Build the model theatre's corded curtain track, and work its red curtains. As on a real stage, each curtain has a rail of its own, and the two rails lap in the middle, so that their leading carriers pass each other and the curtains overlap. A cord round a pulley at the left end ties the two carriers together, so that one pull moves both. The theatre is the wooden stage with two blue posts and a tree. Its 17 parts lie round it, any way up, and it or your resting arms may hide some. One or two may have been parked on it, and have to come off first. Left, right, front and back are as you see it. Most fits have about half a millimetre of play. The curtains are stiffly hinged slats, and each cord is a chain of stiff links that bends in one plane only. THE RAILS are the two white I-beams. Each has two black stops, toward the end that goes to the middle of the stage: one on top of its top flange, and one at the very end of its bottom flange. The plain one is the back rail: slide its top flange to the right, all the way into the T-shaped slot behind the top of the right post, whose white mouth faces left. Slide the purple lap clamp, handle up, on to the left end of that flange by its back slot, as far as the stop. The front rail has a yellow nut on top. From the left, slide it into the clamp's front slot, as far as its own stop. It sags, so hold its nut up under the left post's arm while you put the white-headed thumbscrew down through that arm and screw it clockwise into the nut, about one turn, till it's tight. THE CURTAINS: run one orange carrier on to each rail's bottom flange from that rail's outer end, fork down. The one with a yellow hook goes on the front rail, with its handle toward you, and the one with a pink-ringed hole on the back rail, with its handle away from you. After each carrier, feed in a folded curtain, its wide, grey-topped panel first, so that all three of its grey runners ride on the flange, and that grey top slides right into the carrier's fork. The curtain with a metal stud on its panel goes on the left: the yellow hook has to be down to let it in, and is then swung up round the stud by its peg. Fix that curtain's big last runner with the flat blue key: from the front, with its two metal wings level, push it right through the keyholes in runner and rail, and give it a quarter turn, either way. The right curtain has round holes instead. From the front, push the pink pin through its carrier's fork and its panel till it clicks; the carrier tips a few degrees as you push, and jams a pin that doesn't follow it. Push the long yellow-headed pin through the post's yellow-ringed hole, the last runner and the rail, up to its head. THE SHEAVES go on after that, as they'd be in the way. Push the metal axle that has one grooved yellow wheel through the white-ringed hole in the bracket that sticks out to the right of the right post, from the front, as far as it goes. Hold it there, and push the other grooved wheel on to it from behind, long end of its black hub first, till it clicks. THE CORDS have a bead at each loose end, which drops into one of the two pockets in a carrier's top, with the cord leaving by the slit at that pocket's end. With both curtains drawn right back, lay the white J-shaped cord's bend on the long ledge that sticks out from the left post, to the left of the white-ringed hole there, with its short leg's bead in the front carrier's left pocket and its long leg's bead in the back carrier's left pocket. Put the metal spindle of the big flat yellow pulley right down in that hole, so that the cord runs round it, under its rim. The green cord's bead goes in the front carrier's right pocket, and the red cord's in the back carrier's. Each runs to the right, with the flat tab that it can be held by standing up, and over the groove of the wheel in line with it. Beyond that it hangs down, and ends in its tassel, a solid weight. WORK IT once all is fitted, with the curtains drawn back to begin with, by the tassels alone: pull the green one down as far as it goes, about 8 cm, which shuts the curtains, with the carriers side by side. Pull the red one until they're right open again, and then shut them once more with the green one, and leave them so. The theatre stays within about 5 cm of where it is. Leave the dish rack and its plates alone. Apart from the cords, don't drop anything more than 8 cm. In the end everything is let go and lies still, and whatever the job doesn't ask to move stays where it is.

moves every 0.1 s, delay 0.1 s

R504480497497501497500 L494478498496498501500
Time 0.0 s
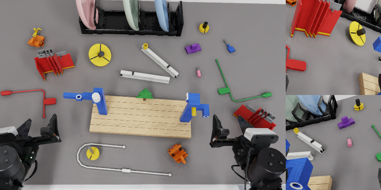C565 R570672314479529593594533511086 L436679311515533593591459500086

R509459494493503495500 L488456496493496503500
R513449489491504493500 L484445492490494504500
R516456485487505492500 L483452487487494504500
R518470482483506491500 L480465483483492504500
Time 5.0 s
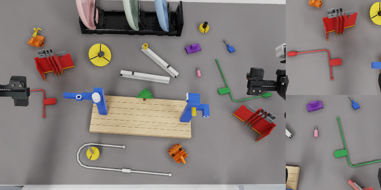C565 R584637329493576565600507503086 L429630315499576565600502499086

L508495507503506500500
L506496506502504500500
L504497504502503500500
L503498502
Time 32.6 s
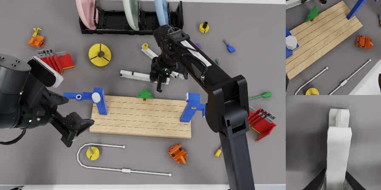C565 R519712362471596506486502401014 L471630299558576530569473433086

R503501504501501499488
R503500504
R503500503
R503500503
R503500504
R503501504
R503500503
R503500503
R503500503
R503500503
R502501502
R502501502
R501500502
R501500502
R502500502
R502501502
R502501502
R502500502
R502500502
R502501502
R501489502
R501478502
R502469499
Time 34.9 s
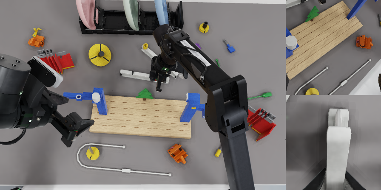C565 R520712363473596507485503401013 L471630299558576530569473433086

R499462496
R498471495
R498480495
R497487495
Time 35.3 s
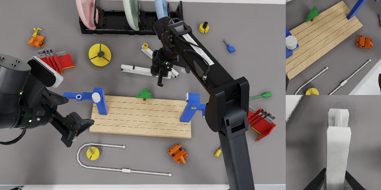C565 R520705363474596507485503401013 L471630299558576530569473433086

R497488497
R497488497
R497488497
R497489498
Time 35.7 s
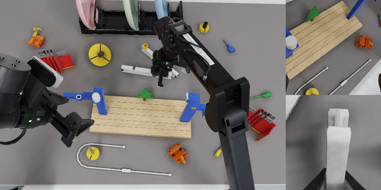C565 R521704363474596507485503401013 L471630299558576530569473433086

R498493499
R499497499
hold
hold
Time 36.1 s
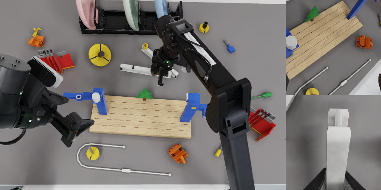C565 R520702362472596507485502401013 L471630299558576530569473433086

hold
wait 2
R502486498502502500490 L493502498505498497500
R505471497503504499490 L486503495509496494500
R506463498504506499490 L484502494511496492500
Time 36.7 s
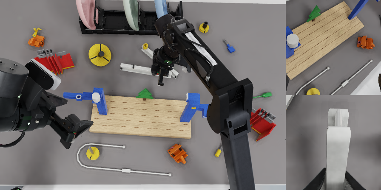C565 R520699362472596508484503401013 L469631298559574533570474434086

R506466490503504499490 L486504494512496492500
R504470481502502499490 L487507495513496493500
R502474479 L489505495513497494500
R499481475500499499490 L490507497514497494500
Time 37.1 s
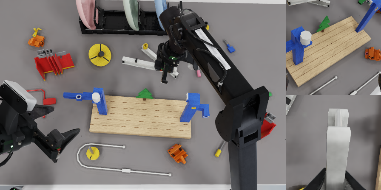C565 R522685358472595513481508402013 L462634294562562548573477435086

R499487469499497499490 L490510496514496495500
R498489469498496500490 L491509497513497495500
R498491469498495500490 L491510499514497496500
R498494467498494500490 L493513499514497496500
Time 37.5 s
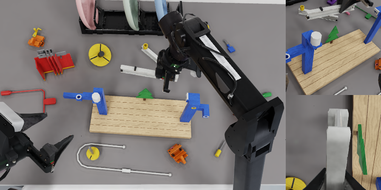C565 R521679346472595511485506401013 L458640292562550561576483437086

R498495468498494500490 L494512498514497497500
R498496480499496500490 L496505500510498498500
R501498485499497500490 L499499501505500499500
R503500484499497500490 L501498500
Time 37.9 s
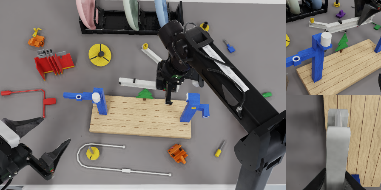C565 R521677336471596507490504401013 L455645292561539569578489438086

R503499484500497500490
R501498487500497500490
R500499491
R502500494
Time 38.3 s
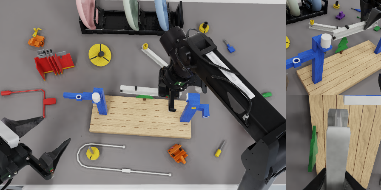C565 R522677330471596505493503400013 L455644292561538569578489438086

R504500495500498501490
R506499496
R506499496
R506500498
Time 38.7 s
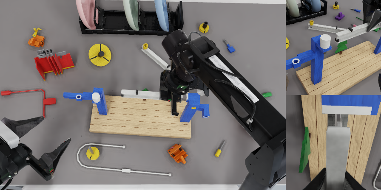C565 R523677328471596504495502400013 L456644292561538569577489437086

R503500499
hold
hold
hold
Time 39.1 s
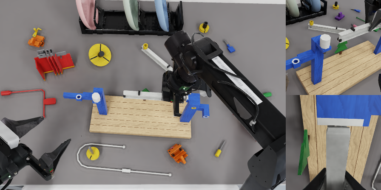C565 R524677327471595504496502400013 L456644292561538569577489437086

hold
R500502501
R501504501
R501503501
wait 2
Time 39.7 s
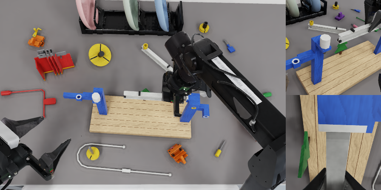C565 R525678327470595504496503400013 L456644292561538569577489437086

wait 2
R502500500
R504500500
R505500499499500499490
R505500499
R508500499
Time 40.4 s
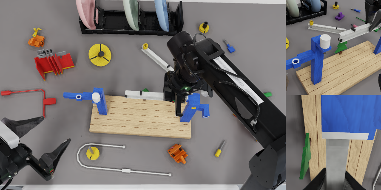C565 R526678327471595504496503400013 L456644292561538569577489437086

R510500499
R514500499
R514500500
R512500500
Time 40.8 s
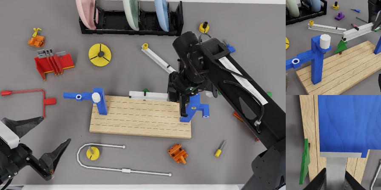C565 R529677327470595503496502400013 L456644292561538569577489437086

R507500500
R507500500
R508500500
R508500500
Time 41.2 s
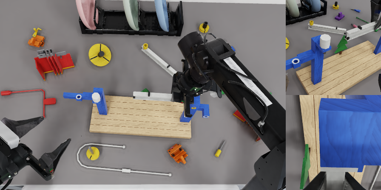C565 R532678327470595503496502400013 L456644292561538569577489437086

R508500500
R508500500
R506500500
R503500501
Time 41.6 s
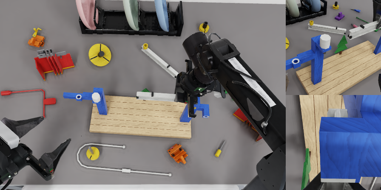C565 R534678327470595503496502400013 L456644292561538569577489437086

R503500501
R503500500
R503500500
R503500501
R503500500
R503500500
R503500501
R503500501
R503500500
R503500500
R503500501
R503500501500500499514
R503500500500500499508
R502500500500501499505
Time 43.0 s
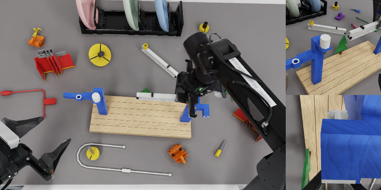C565 R535677327471596503496502400019 L456644292561538569577489437086

R495500498
R495501499
R496501499
R497493499
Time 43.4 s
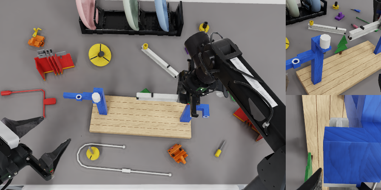C565 R536677327472596504496503400021 L456644292561538569577489437086

R498487499499499503500
R499482500500500502500
R501483502
R502483504500503501509
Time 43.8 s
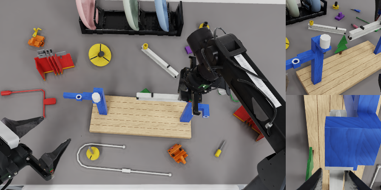C565 R536672327471596504495503400021 L456644292561538569577489437086

R503484506500504500509
R503483512502508500525
R504483518503512499521
R504487525503516499530
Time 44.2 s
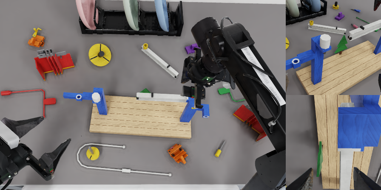C565 R538666331472596508489505401044 L456644292561538569577489437086

R504491529503519500520
R504501533503520501517
R504507536503520502508
R502507525503512502500
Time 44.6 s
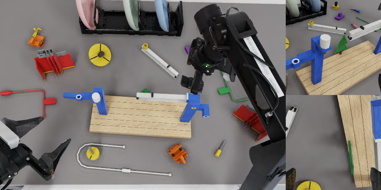C565 R540664341477596517468509406073 L456644292561538569577489437086

R502510525503511504500
R502514529503513505500
R502515528502512504500
R502517527502512505500
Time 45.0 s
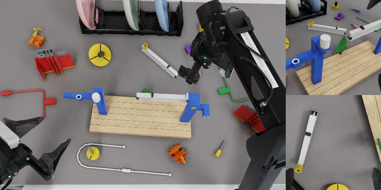C565 R541669351478595524453511412075 L456644292561538569577489437086

R505518530503514505500
R505516528503512505500
R505517527502512505500
R507519529503514506500
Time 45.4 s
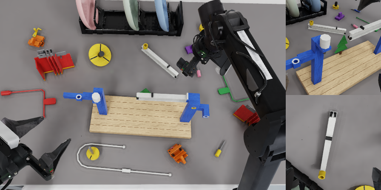C565 R544675360479593530440511421075 L456644292561538569577489437086

R506518525502512505500
R507518526503512505500
R509519528503513506500
R508517525503512505500
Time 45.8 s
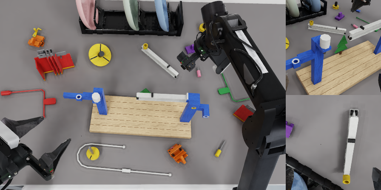C565 R547682369480591535428510432075 L456644292561538569577489437086

R510518524503512506500
R511520526504513506500
R508518522503511506500
R510518521503512506500
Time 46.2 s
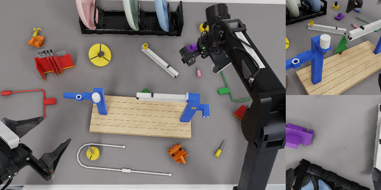C565 R552689378482589541417509445075 L456644292561538569577489437086

R511517521503511506500
R511518521503511506500
R506512513502507504500
R503509511502506504500
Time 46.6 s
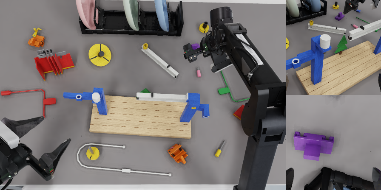C565 R557695384484587546410506457075 L456644292561538569577489437086

R504508511502505504500
R504511510502505504500
R504510508501504504500
R502507507501504504500
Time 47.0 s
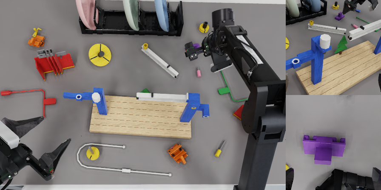C565 R559698387485586549407505463075 L456644292561538569577489437086

R501506507501503503500
R501506507502503503500
R501507507502503503500
R501506507501503503500
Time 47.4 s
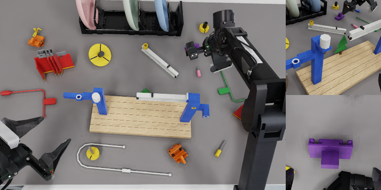C565 R561700389486585550406504467075 L456644292561538569577489437086

R500505504501501503500
R498502503
R497500503
R496500502
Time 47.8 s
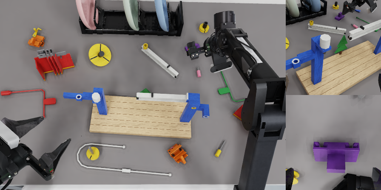C565 R562701390486585551405503469075 L456644292561538569577489437086

R496500502
R496500502
R497500501
R498501501
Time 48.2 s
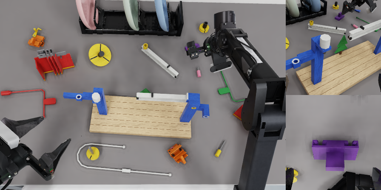C565 R562701390485585551405502469075 L456644292561538569577489437086

hold
hold
hold
R498510505499500500500
R496516510
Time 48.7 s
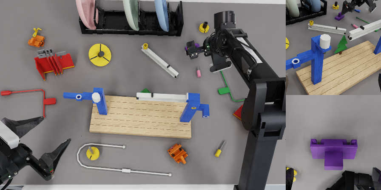C565 R561702391485584551405502469075 L456644292561538569577489437086

R495517511498500500500
R497507508
R498504506
R498506506
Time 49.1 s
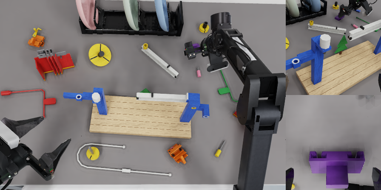C565 R561708394485585550405501469075 L456644292561538569577489437086

R498508506
R498505505
R499503506
R498503506
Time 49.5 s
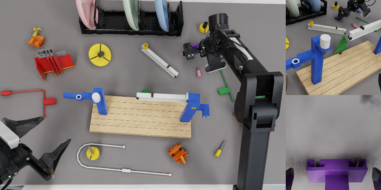C565 R560711395485586549405500469075 L456644292561538569577489437086

R498504506
R498504505
R499501504
R500499503
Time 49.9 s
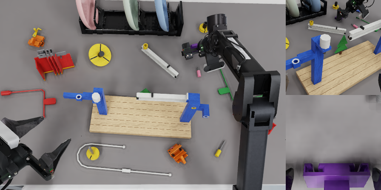C565 R560713396484586549405500469075 L456644292561538569577489437086

R500499502
R500499502
R500498501
R500498501
R500499501
hold
R500499501500500500460
R500499501500500500460
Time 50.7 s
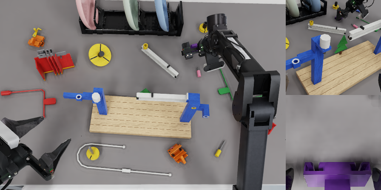C565 R560713397484585550405501469068 L456644292561538569577489437086

R500500499500500500460
R500501499499500500460
R500501499499500500460
R500501499500500500460
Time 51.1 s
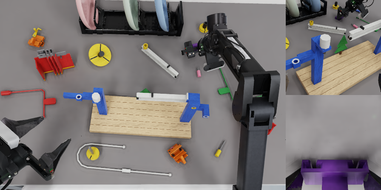C565 R560712397484585550405501469057 L456644292561538569577489437086

hold
hold
hold
hold
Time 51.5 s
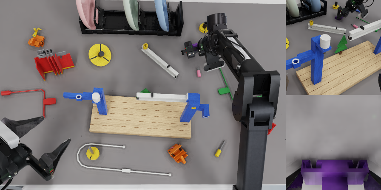C565 R560712397484585550405501469057 L456644292561538569577489437086

R500489499
R500478499
R500468500
R500463502
R500475502
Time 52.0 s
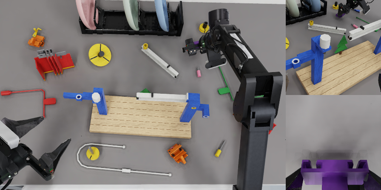C565 R560706397484586549405500469057 L456644292561538569577489437086

R500489501
R500496500
R500496502
R500496502
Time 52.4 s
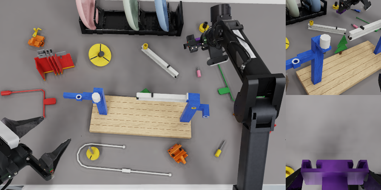C565 R560702396484586549405500469057 L456644292561538569577489437086

R500496502
R500496502
R500497502
R500498501
R500498501
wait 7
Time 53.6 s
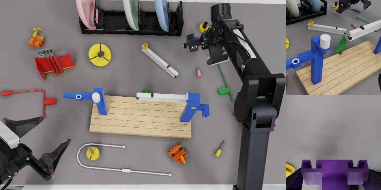C565 R560702397484585550405501469057 L456644292561538569577489437086

R485484496501495501490
R471467493503490501490
R461457489504488502490
R460457486504487503490
R463463482502487503490
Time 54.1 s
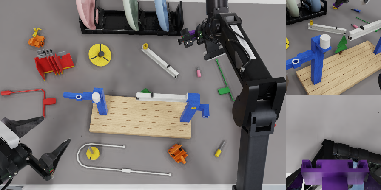C565 R549689395478582552409501459057 L456644292561538569577489437086

R465464480502487502490
R467462478502488502490
R467461476503488502490
R468462474503488502490
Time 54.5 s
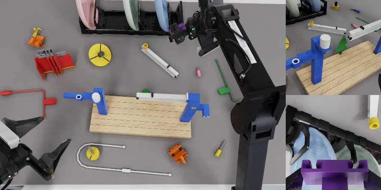C565 R536673388467579552416501445057 L456644292561538569577489437086

R468463472503487502490
R470463470503487503490
R472463469503487503490
R474463467503488502490
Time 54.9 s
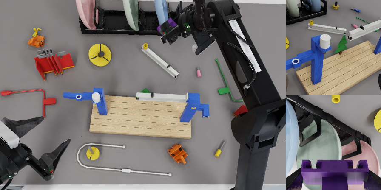C565 R525658378457575550426502433057 L456644292561538569577489437086

R474464465503488502490
R475467462503487502490
R475470460503486502490
R476486462501485500490
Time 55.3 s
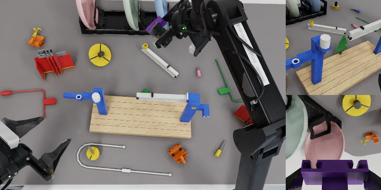C565 R515643365447571547437505422057 L456644292561538569577489437086

R477501465499485498490
R483509474498489497490
R485518477497490496490
R485524477497489495490
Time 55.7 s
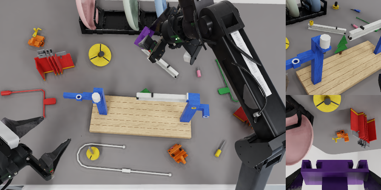C565 R508642354441572538451506413057 L456644292561538569577489437086

R484526478497489495490
R485527478497489495490
R487528477497489495490
R489528477497490495490
